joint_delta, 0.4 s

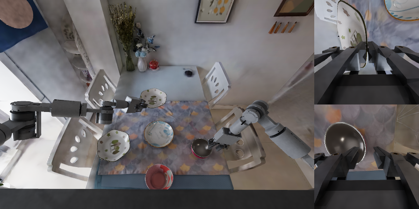R joints 113 -62 -107 -96 46 98 48, 440 -333 94, 3 12 -99, -15 -98 -13, 35. L joints 36 69 -5 -78 -15 40 21, 713 91 166, 56 -42 -71, -57 43 -70, 4. Torso joints 67. Base. Camera 106 -3 888, 65 1 -76, 1 -100 -1

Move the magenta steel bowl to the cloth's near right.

R514510542450542577546504 L490554517440519577499496 B500500500
